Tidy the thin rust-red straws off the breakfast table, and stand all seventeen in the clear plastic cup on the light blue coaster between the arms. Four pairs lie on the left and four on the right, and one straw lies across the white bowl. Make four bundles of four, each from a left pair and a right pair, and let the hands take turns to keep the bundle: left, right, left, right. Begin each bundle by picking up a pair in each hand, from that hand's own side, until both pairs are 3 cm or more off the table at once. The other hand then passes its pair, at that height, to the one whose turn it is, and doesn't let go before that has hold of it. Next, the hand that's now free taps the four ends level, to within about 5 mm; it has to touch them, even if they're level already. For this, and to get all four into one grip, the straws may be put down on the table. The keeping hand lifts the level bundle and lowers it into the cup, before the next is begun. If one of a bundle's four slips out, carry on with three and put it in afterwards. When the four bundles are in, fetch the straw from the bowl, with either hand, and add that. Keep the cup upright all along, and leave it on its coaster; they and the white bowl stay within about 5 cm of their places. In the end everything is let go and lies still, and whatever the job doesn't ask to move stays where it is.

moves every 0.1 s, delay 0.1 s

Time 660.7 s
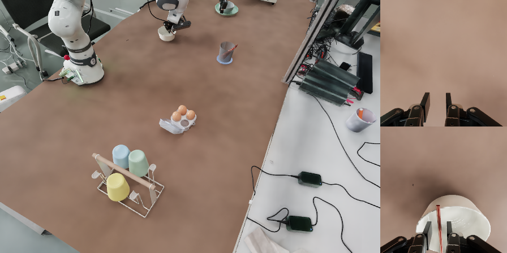C555 R482706583480591535414501449018e430568498 L565685616500600507506507400027e512552695

R499499500500500501489
R498498500
R498498500
R499493500
R500488500
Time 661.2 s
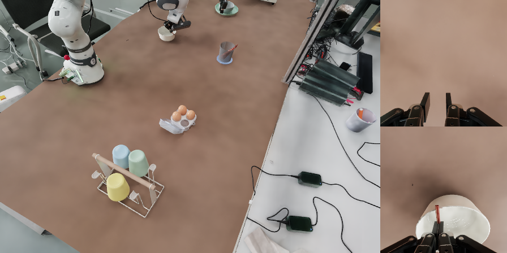C555 R482705584479591535414500450003e430568498 L565685616500600507506507400027e512552695

R503478498499499499497
R505469495
R513459489496499496497
R520452483493498493497
R530448476490497490497
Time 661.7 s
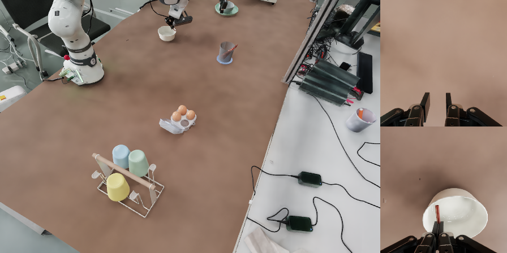C555 R485697583480592533414500448003e426565497 L565685616500600506506506400027e512552695

R537447473488496488497
R543448471486496487497
R546450470485495487497
R549453470485495486497
R552456471485494486497
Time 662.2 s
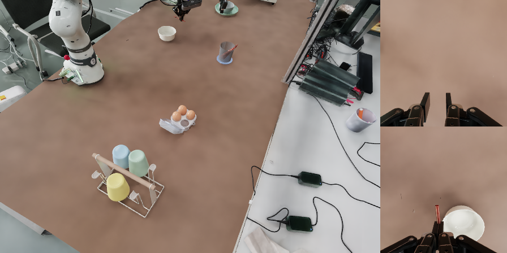C555 R500678572494599516418504443003e418559496 L565685616500600506506506400027e512552695

R554460470485494486497
R555463470484494485497
R558468470483494485497
R559473470483493485497
R562481471483493485497
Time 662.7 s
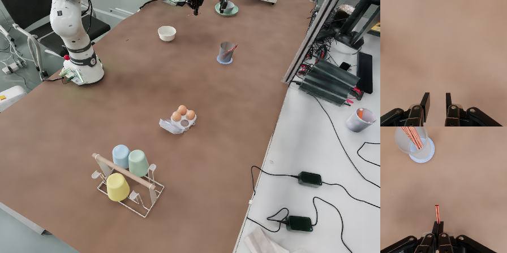C555 R521661558514599494423507437003e417559497 L565685616500600507506507400027e512552695

R565489471482492485497
R567499471482492484497
R568506471481492484497
R569514473482492484497
R570519475482492484497
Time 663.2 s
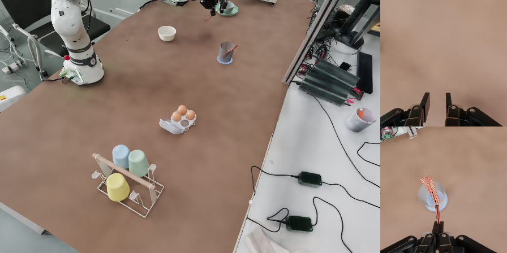C555 R544654542537588471430506429003e422563499 L565685616500600507506507400027e512552695

R569525476483491484497
R568528477483491485497
R560529481485491487497
R553527485487492489497
R541523492490493492497
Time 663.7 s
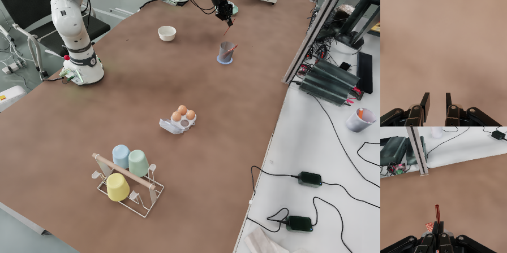C555 R568660529556570455436502423003e431571503 L565685616500600507506507400027e512552695

R531519498493494494497
R519514504496496497497
R511511507498496499497
R506509508499497500497
R504508508500497500497
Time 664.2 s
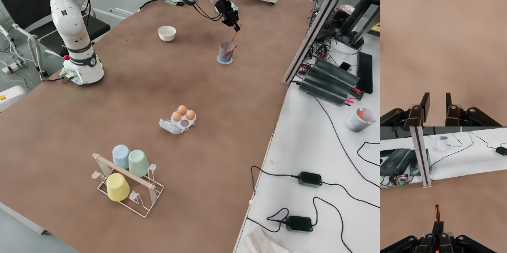C555 R576663525562562452439500421003e436578505 L565685616500600507506507400027e512552695

R503510507500497501497
R502511506500497501497
R502510505500497501497
R502508504
R502504502
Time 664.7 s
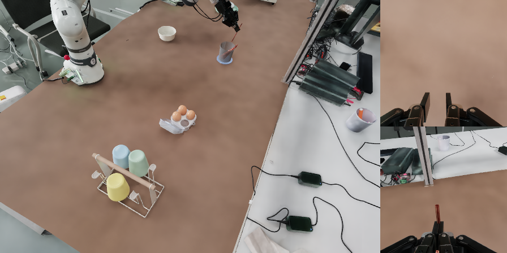C555 R577664527563562453440500420003e437578506 L565685616500600507506507400027e512552695

hold
R501498500
R500498500
hold
hold
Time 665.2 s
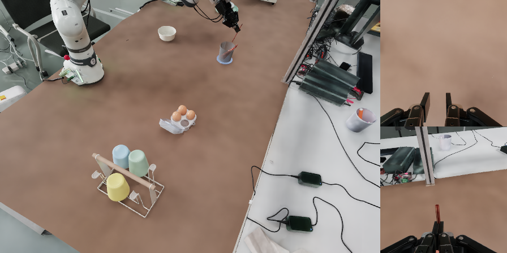C555 R577665527563562454441500420003e437579506 L565685616500600507506507400027e512552695

hold
R498504500
R497508501
R495518502
R493528503
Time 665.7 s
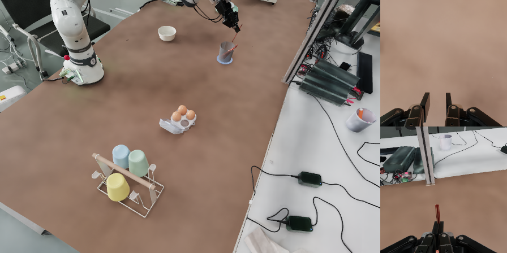C555 R577666527563562454441500419003e437580506 L565685616500600507506507400027e512552695

R491538504
R489543505
R488543505
R488541505
R490535503
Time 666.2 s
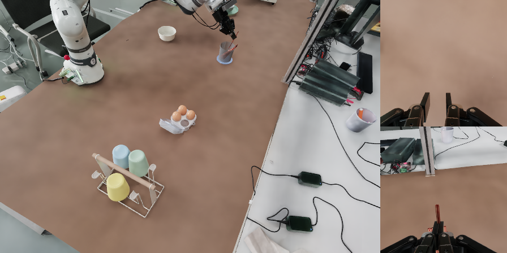C555 R575679529563562454442498418003e440584508 L565685616500600507506507400027e512552695

R491530502
R492524501
R493520500
R494517499
R494514498
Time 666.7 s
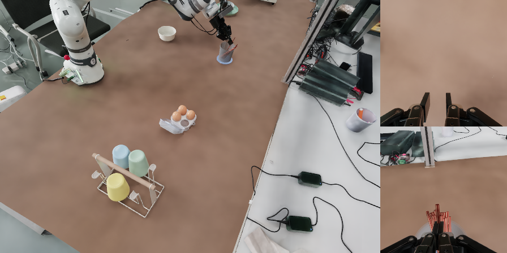C555 R573688531563562454442498418003e441587511 L565685616500600507506507400027e512552695

R495509498
R496505498
R496503498
R497502498
R497502498
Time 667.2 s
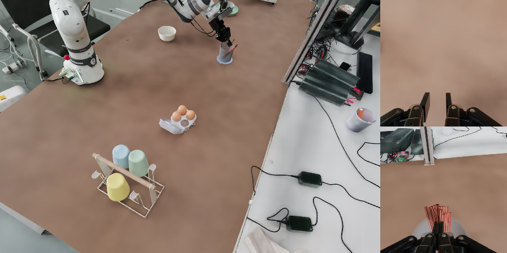C555 R573691531563562454442498418003e442588511 L565685616500600507506507400027e512552695

R497502498
R496502498
R496502499
R497501499
R498500499
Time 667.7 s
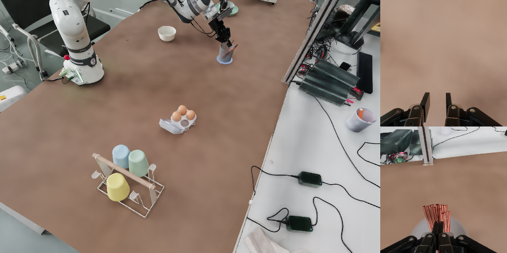C555 R572691531563562454441500419003e442588511 L565685616500600507506507400027e512552695

hold
R499498500
R499498500
R499498500
R499498500
R499498500
R499498500
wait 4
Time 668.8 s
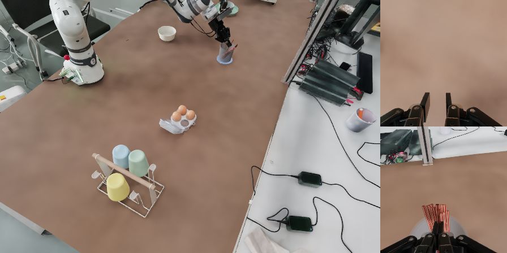C555 R572691531563562454441500419003e441588511 L565685616500600507506507400027e512552695

R500500500499500500523
R500500500499500500523
R500500500500500500523
R500499500500500500511
R498495501
